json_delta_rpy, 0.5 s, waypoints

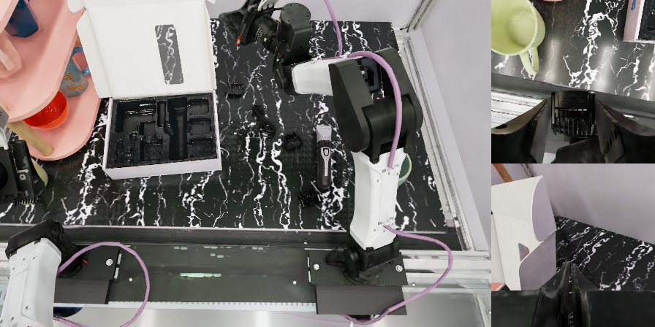R 524 -12 225, 67 73 13, 72 -60 -34, 0. L 117 352 167, 56 11 -82, 19 -98 0, 45. Camera -103 -67 724, 45 0 -90, 2 -100 1

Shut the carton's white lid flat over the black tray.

{"right": {"position": {"x": 53.5, "y": 37.3, "z": -11.0}, "rotation": {"roll": 6.2, "pitch": 11.9, "yaw": 17.3}}, "left": {"position": {"x": 0.0, "y": -0.2, "z": -0.2}, "grip": 0.00}}
